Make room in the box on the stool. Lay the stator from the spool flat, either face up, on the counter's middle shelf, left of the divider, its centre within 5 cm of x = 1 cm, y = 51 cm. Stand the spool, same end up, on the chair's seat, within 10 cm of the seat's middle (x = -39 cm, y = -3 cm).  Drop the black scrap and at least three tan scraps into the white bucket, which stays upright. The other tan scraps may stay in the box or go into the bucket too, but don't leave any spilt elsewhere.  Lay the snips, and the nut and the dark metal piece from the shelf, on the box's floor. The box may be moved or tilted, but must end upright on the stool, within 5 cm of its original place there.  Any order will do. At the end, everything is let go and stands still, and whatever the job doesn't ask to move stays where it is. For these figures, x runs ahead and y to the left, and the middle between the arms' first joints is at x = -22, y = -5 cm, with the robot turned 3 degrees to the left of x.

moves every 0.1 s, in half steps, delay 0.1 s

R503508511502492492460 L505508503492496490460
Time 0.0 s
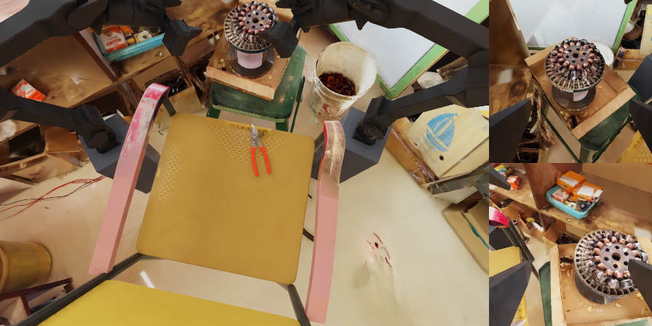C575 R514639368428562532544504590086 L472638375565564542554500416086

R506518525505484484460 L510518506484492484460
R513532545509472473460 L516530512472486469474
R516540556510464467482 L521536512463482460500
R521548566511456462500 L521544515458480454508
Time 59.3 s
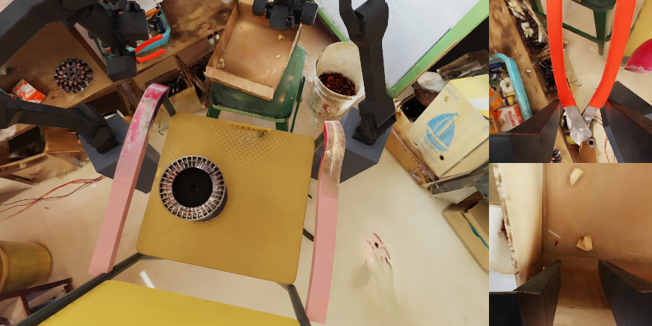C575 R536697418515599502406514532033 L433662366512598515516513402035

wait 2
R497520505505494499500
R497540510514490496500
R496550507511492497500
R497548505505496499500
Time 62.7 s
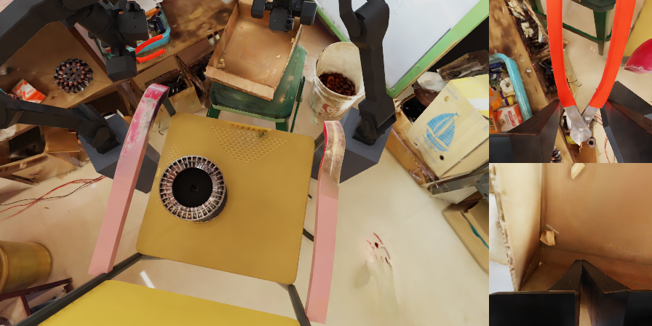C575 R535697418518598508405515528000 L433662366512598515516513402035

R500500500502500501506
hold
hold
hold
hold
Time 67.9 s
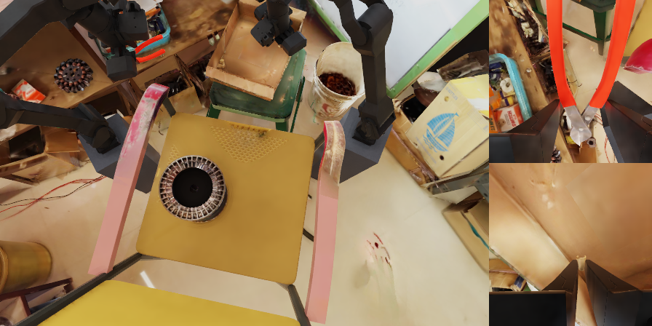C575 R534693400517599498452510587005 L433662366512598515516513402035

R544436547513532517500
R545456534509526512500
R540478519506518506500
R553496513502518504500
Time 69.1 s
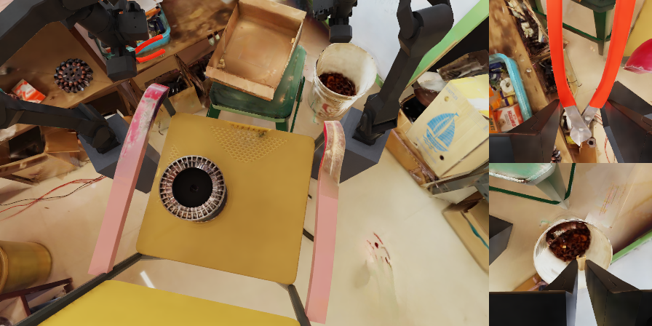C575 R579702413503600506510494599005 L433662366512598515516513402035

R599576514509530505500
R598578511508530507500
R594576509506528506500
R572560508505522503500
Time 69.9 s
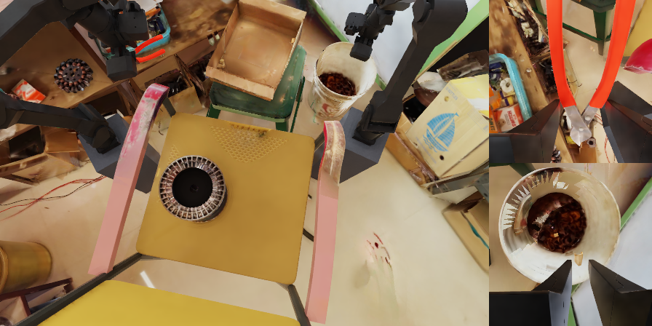C575 R604723415500599513538488592034 L433662366512598515516513402035

hold
hold
hold
hold
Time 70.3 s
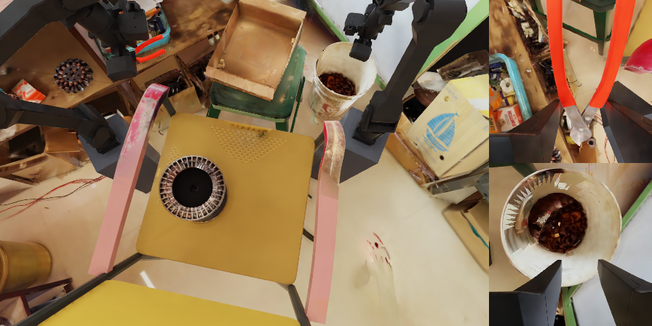C575 R604723416501599513538488592032 L433662366512598515516513402035

hold
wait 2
R477484503497492501500
R457468505494486503500
R426442512491478504500
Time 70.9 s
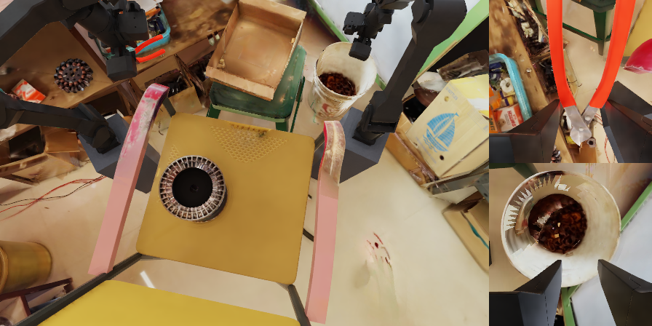C575 R600720416500599511534489594032 L433662366512598515516513402035

R408428511488472505500
R397420509489468507500
R394422507489468507500
R396422503489468507500
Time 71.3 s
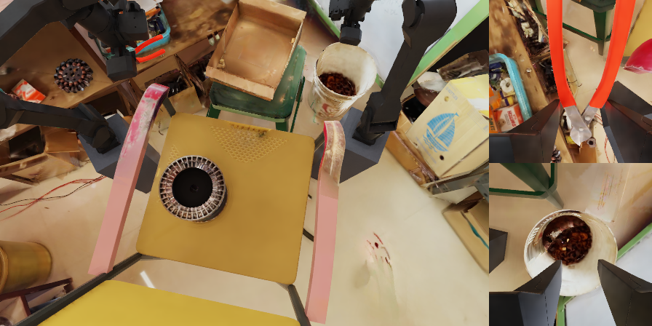C575 R582705418494600502514499599032 L433662366512598515516513402035

R393422497489468507500
R391426491490468508500
R387432487490466508500
R384448476491468507500
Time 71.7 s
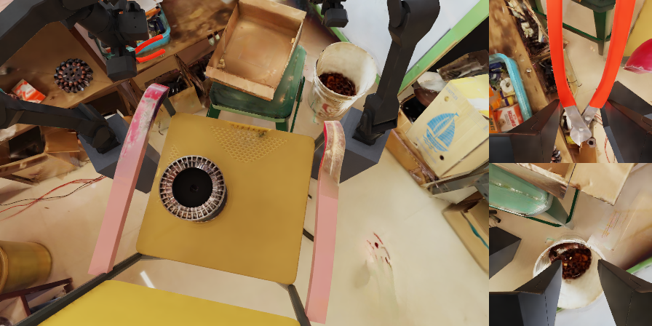C575 R560690418490599493491506599032 L433662366512598515516513402035

R382462467491468507500
R379480456494470506500
R379490449496470507500
R385500439496472507500
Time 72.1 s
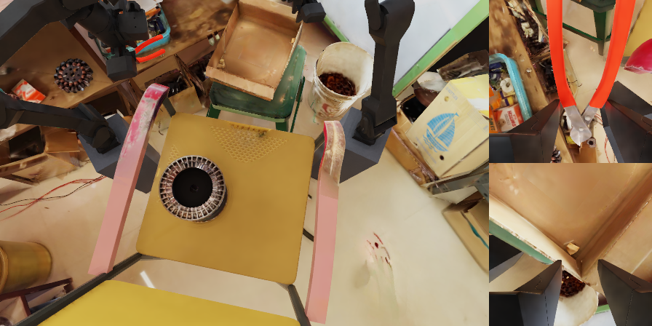C575 R536686411488598486469509595032 L433662366512598515516513402035

R388504434498472508500
R394508423498472508500
R397508418498472508500
R399510415499472509500
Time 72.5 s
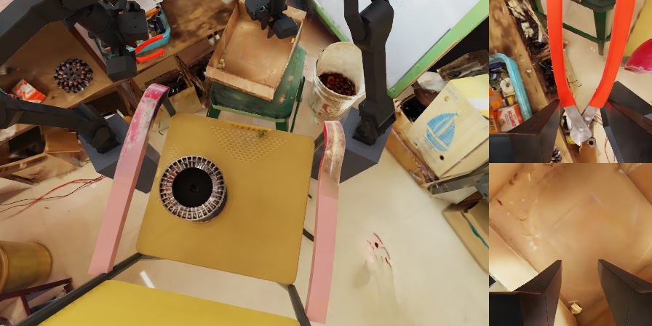C575 R515687396486597482451509587032 L433662366512598515516513402035

R403510412499472509500
R411522415501474510500
R418534419499474509500
R450546452500486504500
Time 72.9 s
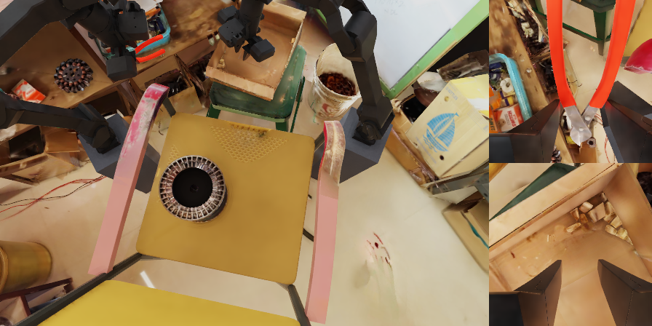C575 R497692380483596480435505576032 L433662366512598515516513402035

R477552480501494503500
R497534498
R500512500
hold
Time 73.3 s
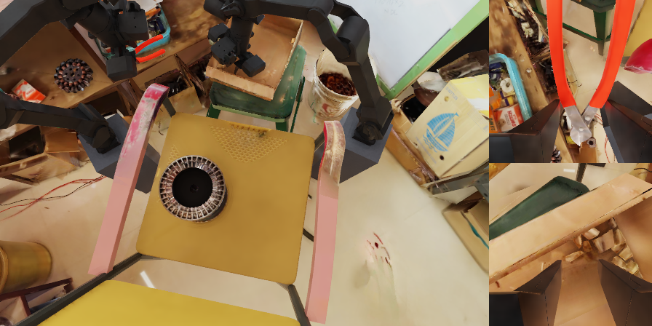C575 R494699377483596479433504574032 L433662366512598515516513402035

hold
hold
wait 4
R501502503495512497495
R501502505492526493495
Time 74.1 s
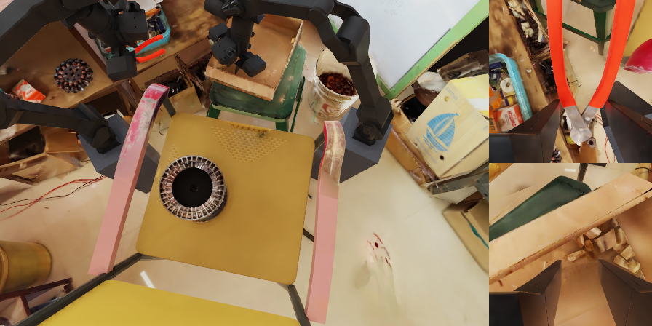C575 R494698377483596479434505575029 L433662366512598515516513402035

R506502510489546491500
R509504512486558489500
R511504513482566487500
R510502515482570487500
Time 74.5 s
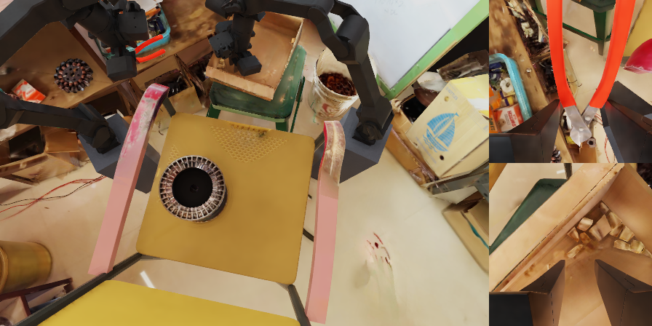C575 R495698378482596478461514591026 L433662366512598515516513402035

R508502514482570487500
R507504511482568487500
R505504508480568486500
R504504505480570486500
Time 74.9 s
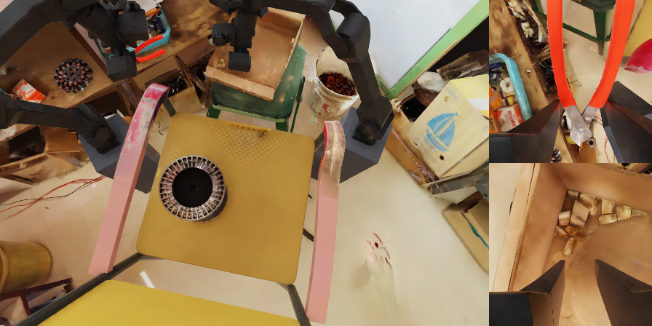C575 R496698379480595476516527595026 L433662366512598515516513402035

R500504500480570486500
R500504496481570484500
R502502497481570484500
R500504496480568486500
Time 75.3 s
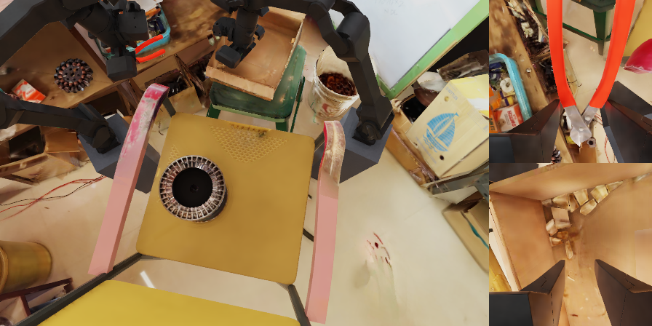C575 R495698378479595476561532572026 L433662366512598515516513402035

R499504497480568486500
R498502496480568486500
R497502494481570484500
R496504491481570484500
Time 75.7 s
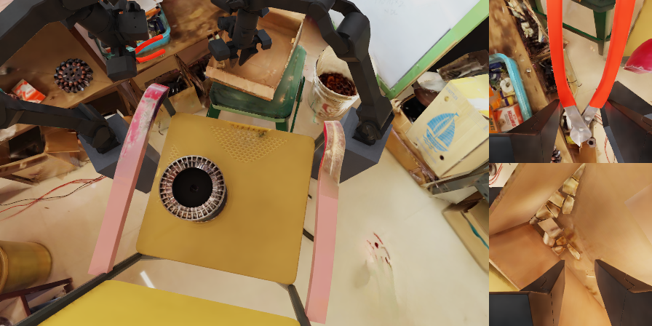C575 R493698378477594475590531531026 L433662366512598515516513402035

R496502491480570486500
R498502492480568486500
R497502494480568486500
R497502494480568483500
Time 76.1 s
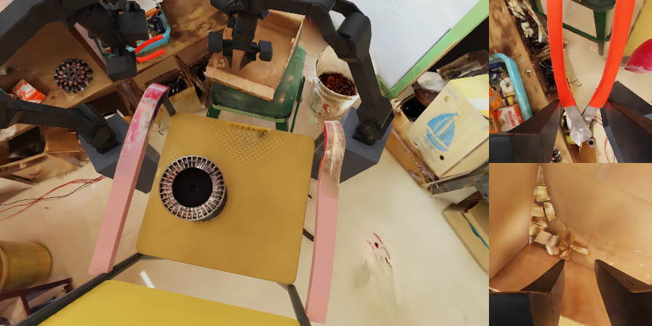C575 R491698377475594476596521483026 L433662366512598515516513402035

R498502492480568483500
R495502492481570484500
R498504492481570484500
R497504494480568486500
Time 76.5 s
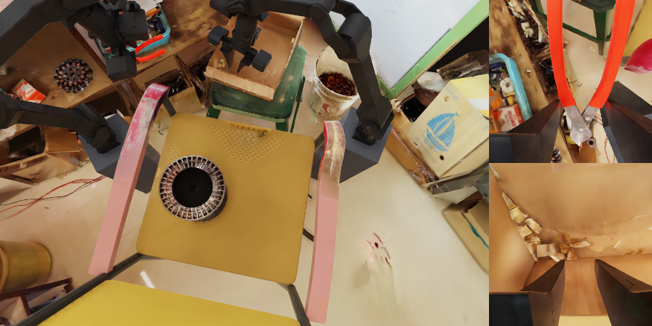C575 R489698377474594478578506438026 L433662366512598515516513402035

R499506495482560487500
R499510495484552488500
R498532496490530494500
R499552497495512497500
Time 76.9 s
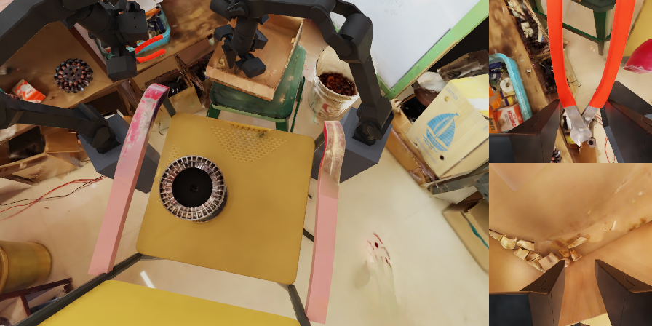C575 R488701377474594478551494414026 L433662366512598515516513402035

R501548498
R500534500
R500520500
R500516500
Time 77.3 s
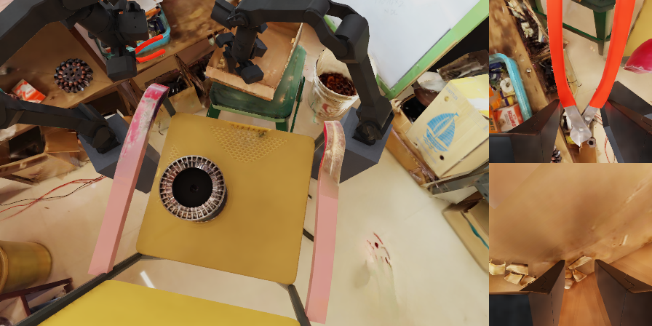C575 R488708378474594478551495414026 L433662366512598515516513402035

R503512499
R504510498
R505508496
R505508496
